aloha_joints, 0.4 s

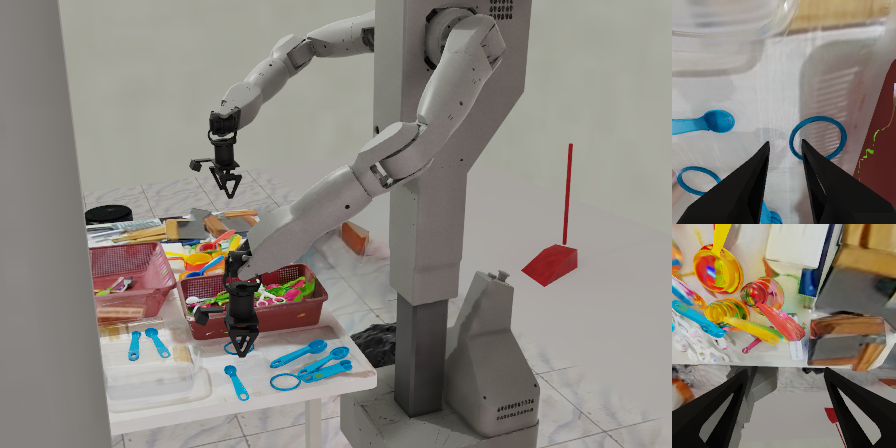R joints -62 -63 88 99 -140 -47 -60, 518 -318 191, 0 0 -100, 0 -100 0, 89. L joints 60 38 -96 -52 98 51 -11, 663 343 21, 6 0 -100, -14 -99 0, 38. Torso joints -182. Base. Head 9 54. Camera 1037 1842 884, -35 -87 -34, -93 38 0
[1.043, 0.667, -1.678, -0.903, 1.712, 0.899, -0.187, 0.42, -1.079, -1.098, 1.533, 1.730, -2.436, -0.812, -1.042, 0.99, -0.182, 0.000, 0.000, 0.000, 0.150, 0.946]

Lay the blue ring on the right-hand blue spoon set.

[1.024, 0.657, -1.654, -0.883, 1.691, 0.899, -0.172, 0.44, -1.079, -1.098, 1.533, 1.730, -2.436, -0.812, -1.042, 1.00, -0.182, 0.000, 0.000, 0.001, 0.150, 0.946]
